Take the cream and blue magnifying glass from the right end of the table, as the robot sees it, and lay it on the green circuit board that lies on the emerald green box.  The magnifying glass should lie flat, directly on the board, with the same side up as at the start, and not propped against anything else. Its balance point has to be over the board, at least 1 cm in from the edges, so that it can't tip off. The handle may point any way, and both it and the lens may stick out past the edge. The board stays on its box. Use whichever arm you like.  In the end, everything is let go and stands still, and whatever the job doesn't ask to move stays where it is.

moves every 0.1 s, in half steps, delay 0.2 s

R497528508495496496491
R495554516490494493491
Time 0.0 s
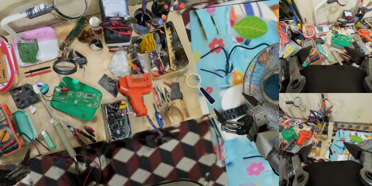C582 R564704276461560570589503546101e597650133 L402703242504560580600500495102e435654098

R494570521489492492479
R494572521489490492483e562504564
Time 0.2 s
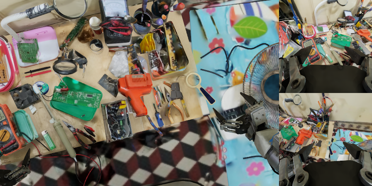C582 R563707277461563568588502548097e599651136 L402703242504560580600500495102e435654098

R494574521489490492489e565500570
R497546510494494495500
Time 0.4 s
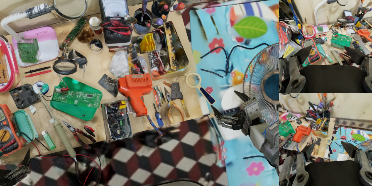C582 R563714279462566564586501550085e604653141 L402703242504560580600500495102e435654098

R496546512492496497485
R495560516490492493485e542504564
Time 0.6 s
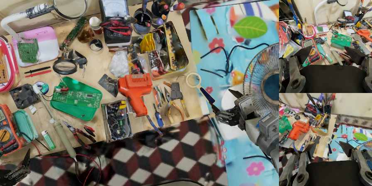C582 R562720281461569561585501553078e610653148 L402703242504560580600500495102e435654098

R496572522487490490490e550502580
R497546510492494494500
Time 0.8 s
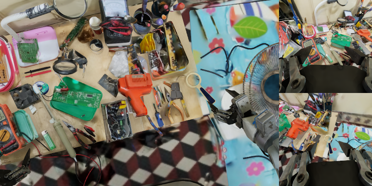C582 R562725282461572558584501554070e613654152 L402703242504560580600500495102e435654098

R498544513494496495487
R494558515490494493487e530502566
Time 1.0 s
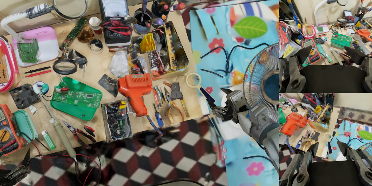C582 R561731284462575554582500557064e617654159 L402703242504560580600500495102e435654098

R497562520490492493491e535496577
R498536509494494495500
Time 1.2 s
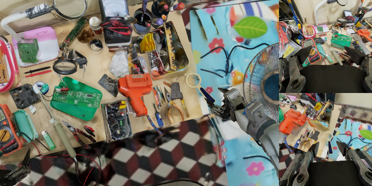C582 R561736285462577552581500558057e619655163 L402703242504560580600500495102e435654098

R500530507495496496491
R498532509495496496491
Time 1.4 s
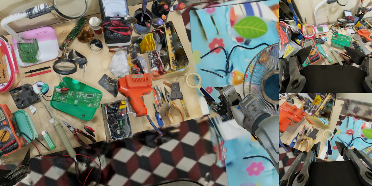C582 R560741286463579549580500560052e622654170 L402703242504560580600500495102e435654098

R500534510495496496494e521490549
R500526507495498496500e524482548
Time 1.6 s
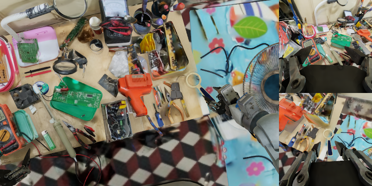C582 R560744287463580547579500562047e623655173 L402703242504560580600500495102e435654098

R502520507496498495495
R499518504497498498495
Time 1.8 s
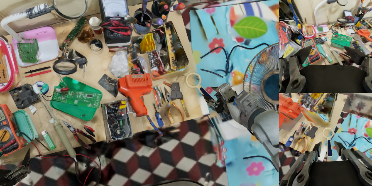C582 R560747288463581545578500562044e624654177 L402703242504560580600500495102e435654098

R501516506
R502514504497498498500e516482532
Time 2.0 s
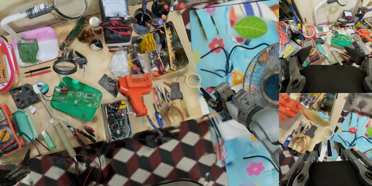C582 R560748288464582544578500563041e626653180 L402703242504560580600500495102e435654098

R500512503e519476537
R502510504
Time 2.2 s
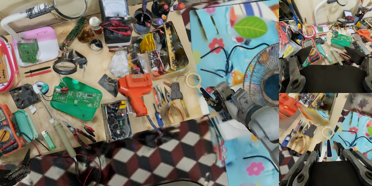C582 R560750289464583543578501563039e626653182 L402703242504560580600500495102e435654098

R499512502498498499500
R500508503e507492518
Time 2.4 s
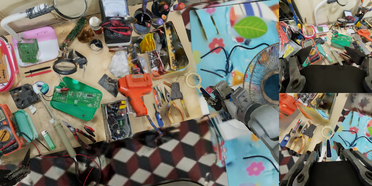C582 R560751289465583542577500564039e628651185 L402703242504560580600500495102e435654098

R500502503e506490515
hold
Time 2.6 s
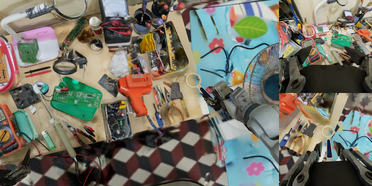C582 R559752289464584542577501564039e628651186 L402703242504560580600500495102e435654098

hold
hold
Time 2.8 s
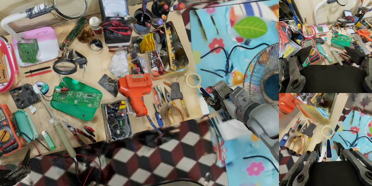C582 R560752289465584542577500564039e629650188 L402703242504560580600500495102e435654098

hold
R500516507
R498530509
R497532508
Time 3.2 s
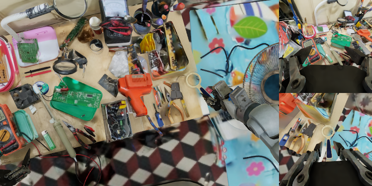C582 R559753290465584542577500564039e628651188 L402703242504560580600500495102e435654098

R496522505e501500521
R498516506500502500495e505494524
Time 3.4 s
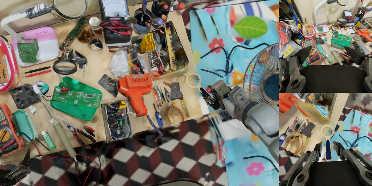C582 R559756291465584542577500564039e628652189 L402703242504560580600500495102e435654098

R501516506501500498495
R498516503
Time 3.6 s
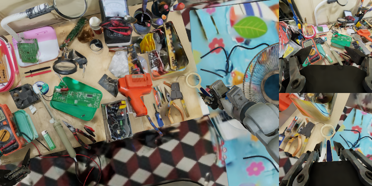C582 R559757291465584542577500564038e627653191 L402703242504560580600500495102e435654098

R499516504
R499512502
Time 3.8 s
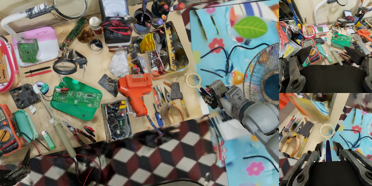C582 R559759292465584542577500564035e628653192 L402703242504560580600500495102e435654098

R499512502e502496517
R498512503e504494521
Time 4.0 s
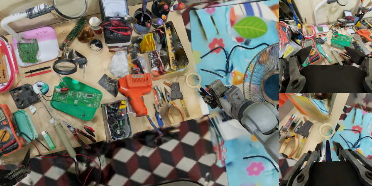C582 R559760292465584542577500564035e627654193 L402703242504560580600500495102e435654098

R500510503
R500504500498500499465
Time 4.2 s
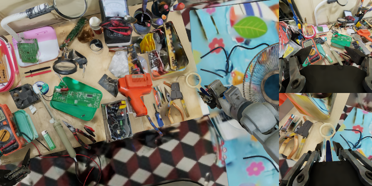C582 R558761292465583542577500564035e627653194 L402703242504560580600500495102e435654098

R500500500500502500465
R500500500500502500477
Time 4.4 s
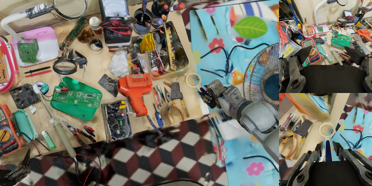C582 R558762292465584542577500564029e627653195 L402703242504560580600500495102e435654098

R498500499499500502487
R497500498499500502487
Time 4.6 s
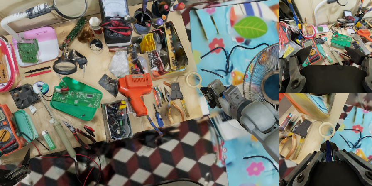C582 R559762293466584542577499563013e627653195 L402703242504560580600500495102e435654098

R500500500500500500487
hold
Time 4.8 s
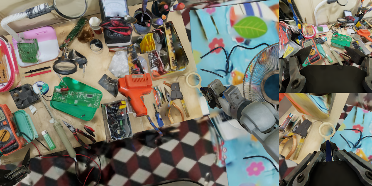C582 R559762292465584542577500563013e627653195 L402703242504560580600500495102e435654098

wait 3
R501472498
R504442495
R500408493500490500490
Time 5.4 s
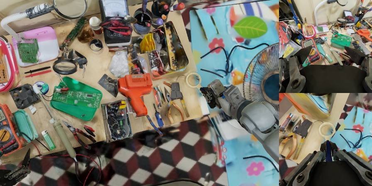C582 R559761292465584542577500563013e628652195 L402703242504560580600500495102e435654098

R497392488500482500490
R478386489502480501490e538372546
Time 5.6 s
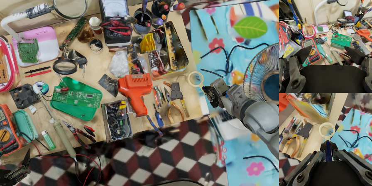C582 R560755292465584542577500564013e630647195 L402703242504560580600500495102e435654098

R459392484502480501490e526376552
R430416480500478500490
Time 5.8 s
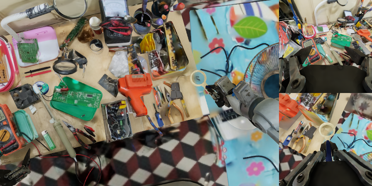C582 R559743292463584540573500568013e634636198 L402703242504560580600500495102e435654098

R407434480500478500490
R408460483500482500490
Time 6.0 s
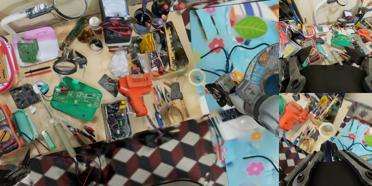C582 R555733291460584538568500573013e637625203 L402703242504560580600500495102e435654098

R413476492502486501490e487568510
R415488493500486503490
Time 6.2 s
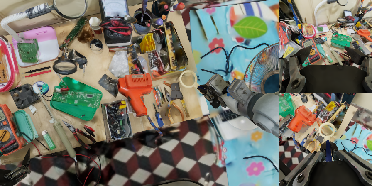C582 R547728288458584534563500577013e637624207 L402703242504560580600500495102e435654098

R442488497500490503490
R443490499500492503490
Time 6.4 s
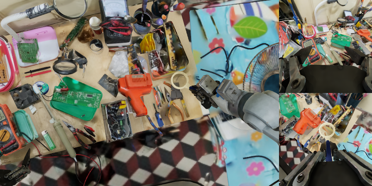C582 R539727287457584532560500580013e635630207 L402703242504560580600500495102e435654098

R435496496500490500490e485518549
R418496493500486503490
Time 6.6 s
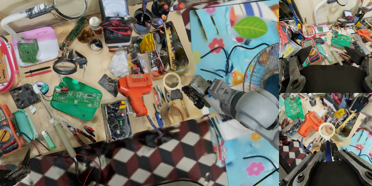C582 R533726287455584531557500582013e634636209 L402703242504560580600500495102e435654098

R449496494502490501490
R451498495500492500490
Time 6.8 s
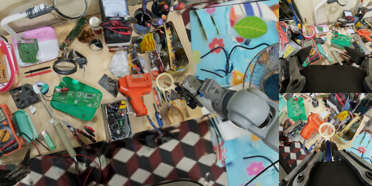C582 R527726287454584529554500584013e632638213 L402703242504560580600500495102e435654098

R436500492500490500490e480492573
R422498494500486500490
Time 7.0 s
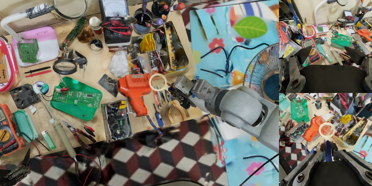C582 R522726286453584528552500586013e631639219 L402703242504560580600500495102e435654098

R450498497500490500490
R454498498501490498490
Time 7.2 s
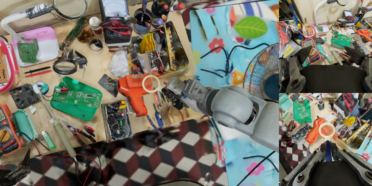C582 R515726285452584526549501587013e629638225 L402703242504560580600500495102e435654098

R442502497501490498490
R422498494502486501490
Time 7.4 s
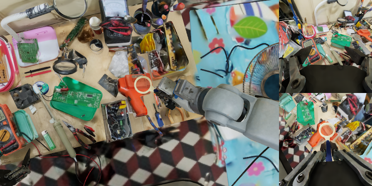C582 R510726285451584525546500589013e626639231 L402703242504560580600500495102e435654098

R452498497500490500490
R454500498500492500490e469492551
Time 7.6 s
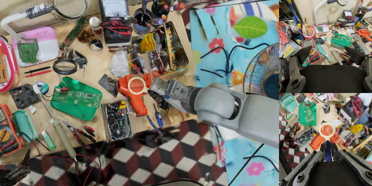C582 R503726284450584523542500591013e623639237 L402703242504560580600500495102e435654098

R441502498500490500490
R423500492500486500490
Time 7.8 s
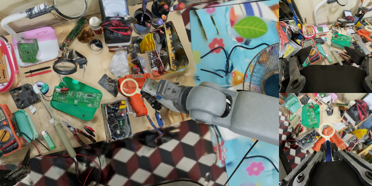C582 R498726284450584521539500592013e619639243 L402703242504560580600500495102e435654098

R454500498500492500490e461488551
R456504499501492498490
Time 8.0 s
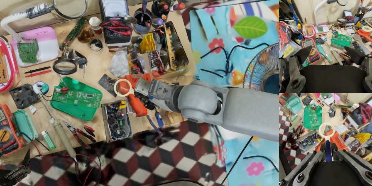C582 R491726283448584519535501594013e615639248 L402703242504560580600500495102e435654098

R443508499501490498490
R423506492500488500490
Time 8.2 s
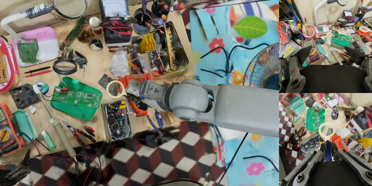C582 R486726283448584518533500594013e611639253 L402703242504560580600500495102e435654098

R455506496500492500490e459488541
R457510497500492500490e456486542
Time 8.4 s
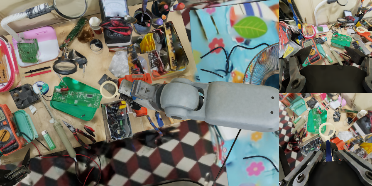C582 R479726282447584516529500596013e606640258 L402703242504560580600500495102e435654098

R448516499501490498490
R438514496500490500490
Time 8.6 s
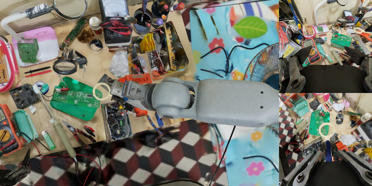C582 R475727282447584514526500597013e601639262 L402703242504560580600500495102e435654098

R466510499
R474512501501496498490e464476531
